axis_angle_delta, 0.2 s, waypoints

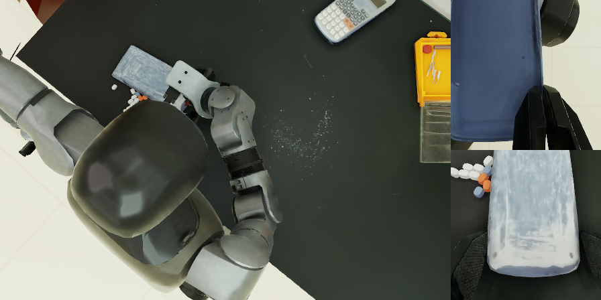R 189 145 9, -12 69 -71, 99 17 -1, 75. L -35 227 -15, -2 -50 -86, -100 -3 4, 1. Camera 25 -114 1053, 13 11 -99, 65 -76 0

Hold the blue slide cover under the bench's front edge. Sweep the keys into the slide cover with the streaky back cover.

right position: -2.1 -0.3 -0.3; rotation: -0.27 0.00 0.96 2.0; gripper: 6.2
left position: 0.3 0.0 0.0; rotation: 0.00 -0.57 0.82 1.8; gripper: 0.0
